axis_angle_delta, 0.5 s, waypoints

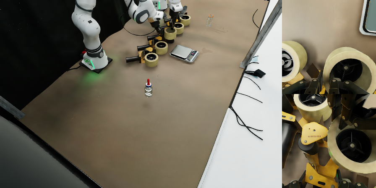R 270 0 60, 22 35 -91, 84 -55 0, 59. L 351 62 106, 0 0 -100, 9 -100 0, 16. Camera 851 -1134 867, -37 48 -80, 84 54 -6

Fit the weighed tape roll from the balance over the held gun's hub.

right rotation: 0.89 -0.37 -0.26 0.1; gripper: 1.9
left position: 0.1 -0.1 -1.5; rotation: 0.69 0.70 0.18 0.2; gripper: 3.4
